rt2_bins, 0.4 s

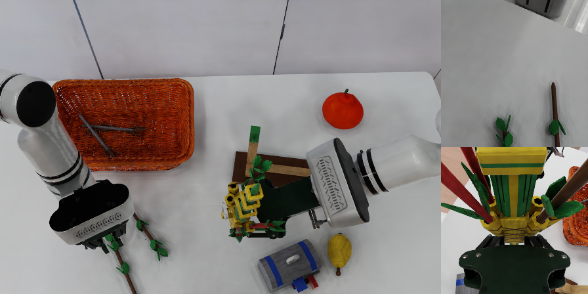R 327 -36 169, -7 80 -60, 95 23 20, 24. L 322 174 79, -21 -12 -97, -44 90 -2, 18. Camera 110 -6 764, 50 -1 -87, -2 -100 0

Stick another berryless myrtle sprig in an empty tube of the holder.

0 128 128 128 128 128 128 255 128 129 115 128 129 129 178
